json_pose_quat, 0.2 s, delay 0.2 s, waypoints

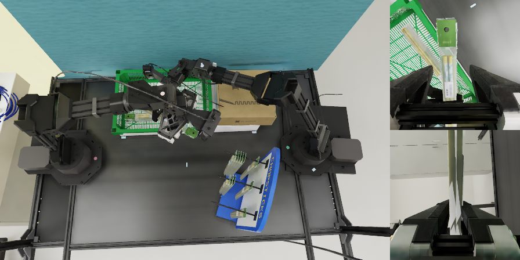R 74 118 231, -85 51 -13, 11 -7 -99, 9. L 30 33 270, -1 -5 -100, -86 51 -2, 47. Camera -251 1 1032, 33 -1 -95, -4 -100 0
{"right": {"position": [0.074, 0.118, 0.231], "rotation": [0.574, -0.656, -0.367, 0.325], "gripper": 0.009}, "left": {"position": [0.030, 0.033, 0.270], "rotation": [0.015, 0.493, -0.870, 0.019], "gripper": 0.047}}

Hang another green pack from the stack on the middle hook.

{"right": {"position": [0.075, 0.119, 0.231], "rotation": [0.576, -0.658, -0.361, 0.325], "gripper": 0.005}, "left": {"position": [0.036, 0.039, 0.254], "rotation": [0.008, 0.496, -0.869, 0.009], "gripper": 0.048}}
